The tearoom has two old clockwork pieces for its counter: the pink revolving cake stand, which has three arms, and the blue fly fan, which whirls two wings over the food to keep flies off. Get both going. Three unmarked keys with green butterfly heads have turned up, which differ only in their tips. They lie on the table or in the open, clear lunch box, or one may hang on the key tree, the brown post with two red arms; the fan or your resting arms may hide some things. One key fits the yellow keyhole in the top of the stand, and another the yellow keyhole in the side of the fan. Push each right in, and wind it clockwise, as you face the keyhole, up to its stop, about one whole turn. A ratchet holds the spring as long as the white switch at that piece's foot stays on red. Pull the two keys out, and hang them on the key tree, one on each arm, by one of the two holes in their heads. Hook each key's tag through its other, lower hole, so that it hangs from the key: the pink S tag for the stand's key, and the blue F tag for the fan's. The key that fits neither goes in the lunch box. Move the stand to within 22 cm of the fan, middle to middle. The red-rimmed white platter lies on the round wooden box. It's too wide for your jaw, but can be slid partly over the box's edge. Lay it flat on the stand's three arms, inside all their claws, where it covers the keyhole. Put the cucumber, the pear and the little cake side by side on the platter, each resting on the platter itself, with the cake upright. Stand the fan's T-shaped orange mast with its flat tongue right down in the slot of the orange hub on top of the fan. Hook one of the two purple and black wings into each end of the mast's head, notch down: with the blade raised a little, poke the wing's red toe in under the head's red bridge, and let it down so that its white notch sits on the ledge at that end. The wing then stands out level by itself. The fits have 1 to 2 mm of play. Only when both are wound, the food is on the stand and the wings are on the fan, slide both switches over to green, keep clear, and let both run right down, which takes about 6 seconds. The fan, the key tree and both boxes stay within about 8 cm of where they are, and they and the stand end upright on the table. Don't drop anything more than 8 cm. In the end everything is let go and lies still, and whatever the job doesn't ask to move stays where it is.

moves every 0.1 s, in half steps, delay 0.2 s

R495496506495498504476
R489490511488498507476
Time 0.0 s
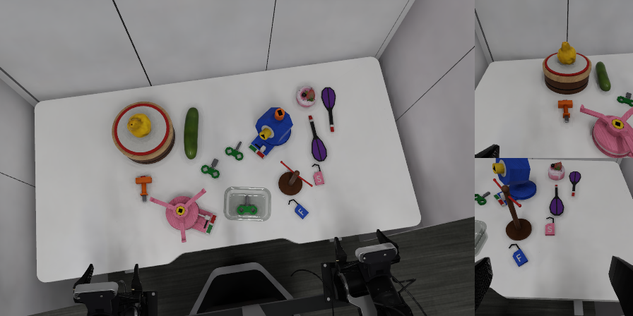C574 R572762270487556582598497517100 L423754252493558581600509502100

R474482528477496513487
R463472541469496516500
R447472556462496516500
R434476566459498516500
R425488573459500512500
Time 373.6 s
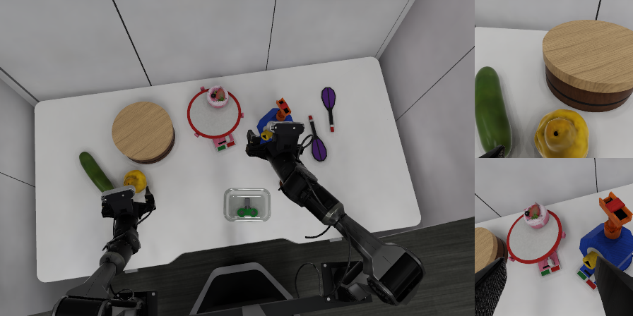C574 R516744329468562572593534512074 L419796305482568571598504522091

R549444417506488521500 L506512505
R542456430508490517500 L502504503
R529470452507494512500
R520480467505496509500
R510492487502498506500
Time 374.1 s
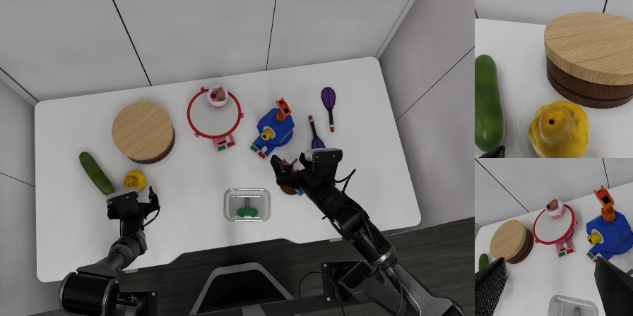C574 R526730311454553571586546521074 L421800306481567572597503524091

R503500498
R500504503
R498502504
R499500506
R499500506
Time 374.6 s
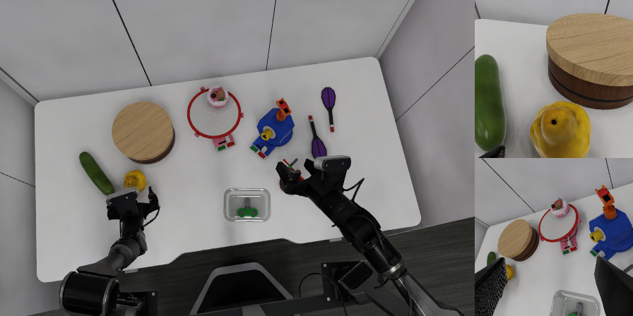C574 R528729309453552571585548522074 L420800306480567572597502525091

R499500506
R499500506
R499500506
R498500504
R498500504
R498500504
R498500504
R498500504
R498500504
R498500504 L497510512
R498500504 L494522528
R498500504 L488532544
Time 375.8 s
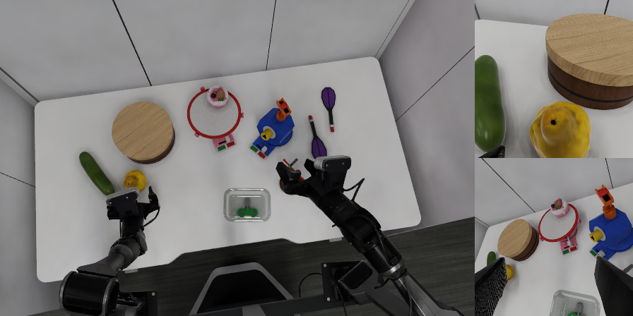C574 R528729309452552571585548522074 L420800306480567572597503524091

R498500504 L485532557
L486526554
L488520547
L489514539
L490512533
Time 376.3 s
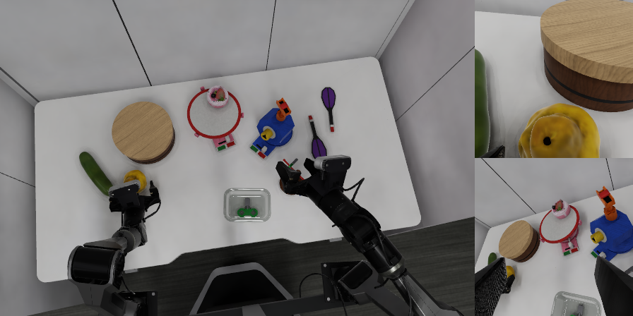C574 R527729309452551571585548522074 L419808314481568571597503523091

L493504523
L494498515
L494494512
L495494509
L495492509
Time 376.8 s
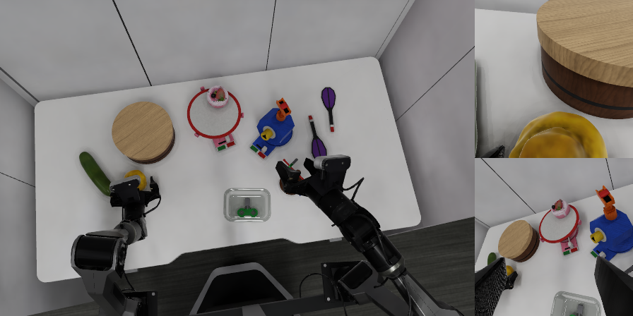C574 R527729309452552571585548522074 L418811317481568571597503523091

L495494509
L495494509
L495492509
L495492509
L495492509
L495492509
L495492509
L495492509
L496494508
L498496504
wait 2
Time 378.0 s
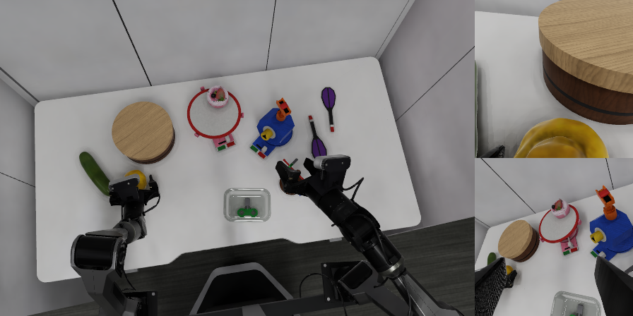C574 R527730309452552571585548522074 L418810318481567572597503524091

hold
L498498501500500500491
L498498501500500500491
L500498500500500500482
L501500502500500500482
L503498500500500500482
L503498500500500500487
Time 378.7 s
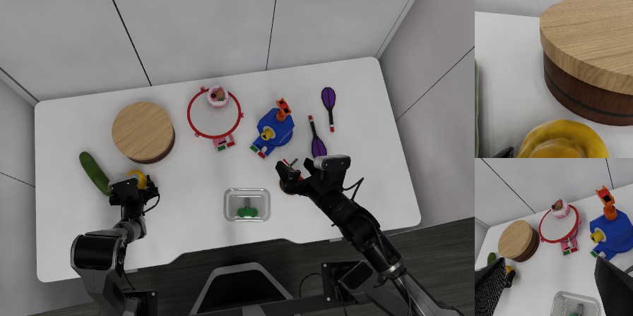C574 R527730309452552571585548522074 L417810318481567572597503524068

L500500500500500500489
L500500500498500501490
L500500500498500501491
L500500500500500500491
L500494500
L500488500
L502482499
L502480499
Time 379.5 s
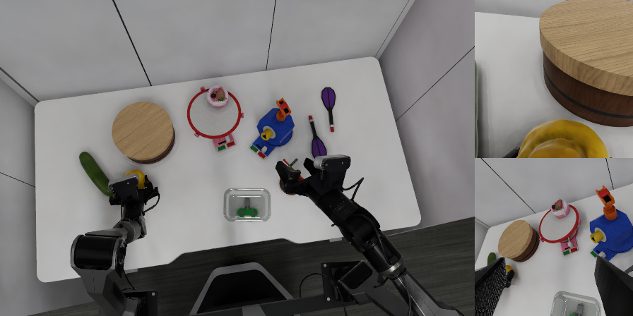C574 R527730309452552571585548522074 L418810318481567572597502524064

L499478498
L499480498
L499480498
L499480498
L499478498
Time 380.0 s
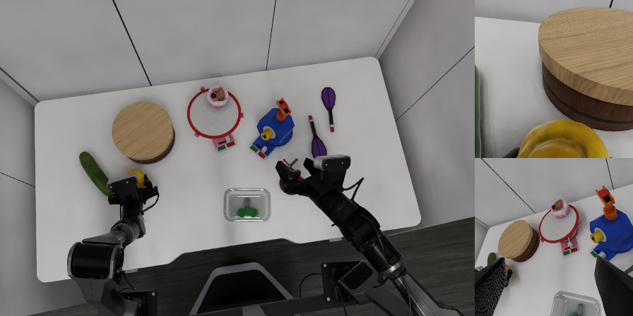C574 R527729309452552571585548522074 L418806318481567572597502523064

L499478498
L500480500
L500480500
L500486500
L500492500
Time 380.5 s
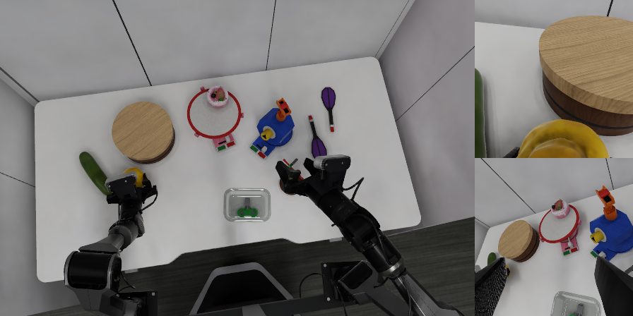C574 R527729309452552571585548522074 L418802318481567572597502523064

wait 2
L500502500
L500508500
L500514500
L498512501
L500508500
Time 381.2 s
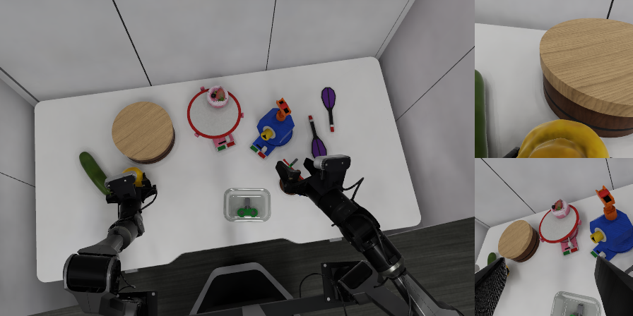C574 R527729309452552571585548522074 L418802318481567572597502524064

L500504500
hold
hold
L502504499
L502504499
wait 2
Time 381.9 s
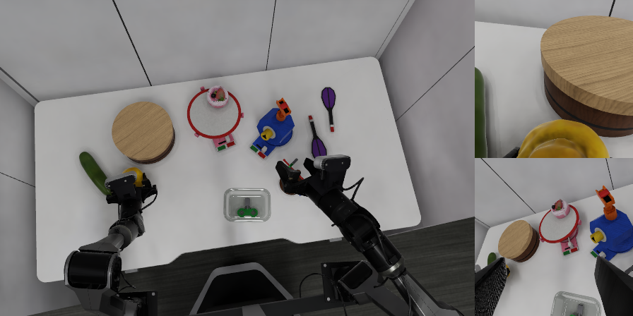C574 R527729309452552571585548522074 L417803318480567572597502524064

hold
hold
L517498492498504501490
L533496484497508500490
L560492479495516496490
L576486477495520494490
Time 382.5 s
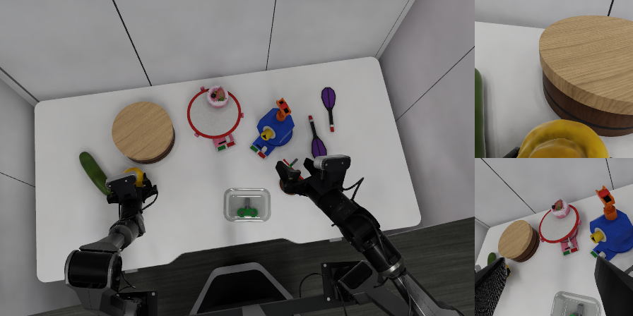C574 R527729309452552571585548522074 L420803317482567572597502522064

L570488479495520494490
L573490484494520492490
L580490489494522492490
L578490493494522492490
L581484503494524492490
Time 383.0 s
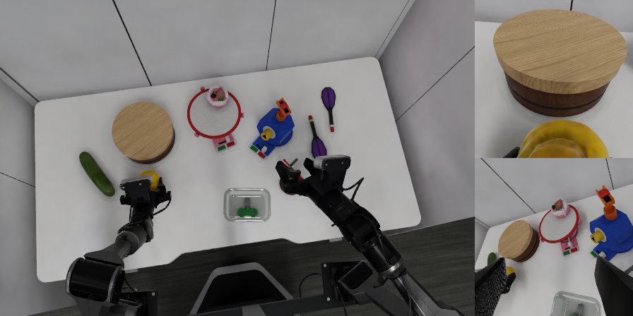C574 R527729309452552571585548522074 L434801314495569572600499508064

L584480511495524491490
L578478513495524491490
L579472518495526491490
L581468521494528492490
L574466521495526494490
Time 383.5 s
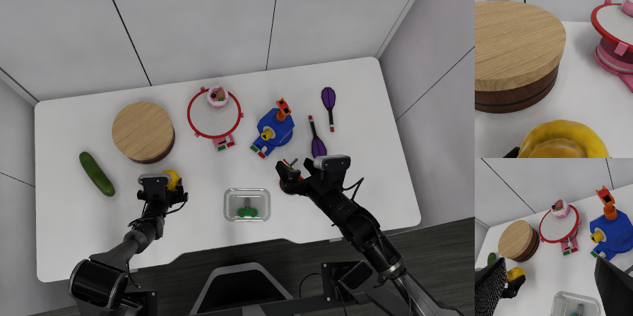C574 R527729309452552571585548522074 L449799316510572569600493493064

L567450532494524499490
L562434541494524502490
L552422558497522502490
L535442539498510504490
L525450539498506504490
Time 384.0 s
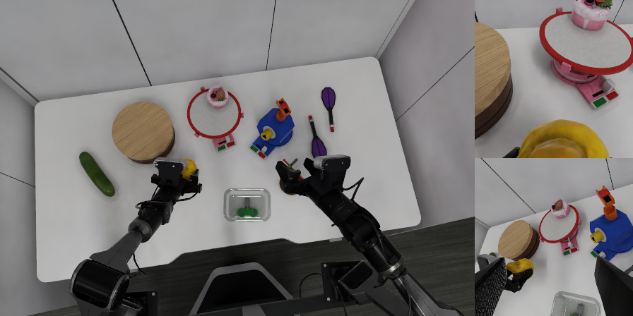C574 R527729309452552571585548522074 L462789324522574564597491476064

L514470527498498507490
L519462548500494510490
L530452568506492511490
L541452577506492508490
L544458574506492505490
